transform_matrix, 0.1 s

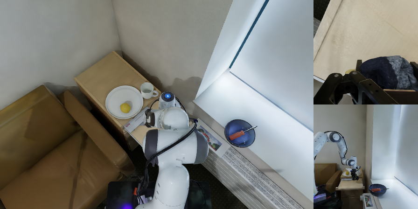R 559 -20 38, 0 1 -100, 28 96 1, 75. Camera 66 46 1290, 44 -1 -90, 1 -100 2
matrix: -0.959 0.283 -0.005 0.559 0.283 0.959 0.008 -0.020 0.007 0.007 -1.000 0.038; gripper: 0.075

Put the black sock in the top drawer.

matrix: -0.956 0.292 0.007 0.540 0.292 0.956 0.003 -0.025 -0.006 0.005 -1.000 0.011; gripper: 0.037
